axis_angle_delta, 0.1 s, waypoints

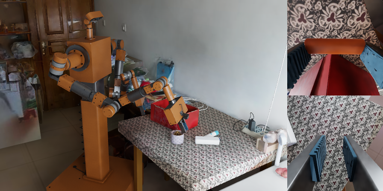R 720 -295 175, 43 4 -90, -13 -99 -10, 21. L 338 106 63, 27 6 -96, -24 97 -1, 65. Camera 995 -1672 873, -33 88 -34, 94 35 0

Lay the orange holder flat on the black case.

right position: 0.2 -0.1 0.4; rotation: 0.21 0.97 0.12 0.5; gripper: 2.1
left position: -0.1 0.0 10.2; rotation: -0.66 -0.75 0.01 7.6; gripper: 5.8
